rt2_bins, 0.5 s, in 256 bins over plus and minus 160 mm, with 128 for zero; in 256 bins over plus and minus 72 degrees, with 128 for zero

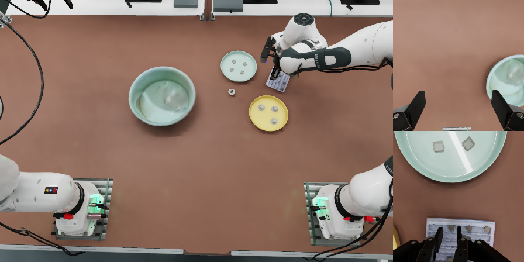R 588 -326 39, 0 1 -100, 92 -39 -1, 28. L 612 523 417, 3 -5 -100, 1 -100 5, 89. Camera -55 37 1038, 33 1 -94, 1 -100 -1

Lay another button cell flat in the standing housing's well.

0 128 128 121 128 128 128 173 128 128 128 128 128 128 0
